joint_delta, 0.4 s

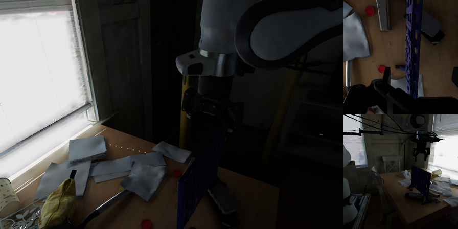R joints -7 3 28 -115 -3 118 -78, 530 197 309, 1 0 -100, -98 -19 -1, 88. Camera 286 593 643, 59 -62 -52, -72 -69 2

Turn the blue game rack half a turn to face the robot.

R500503500502504497497501
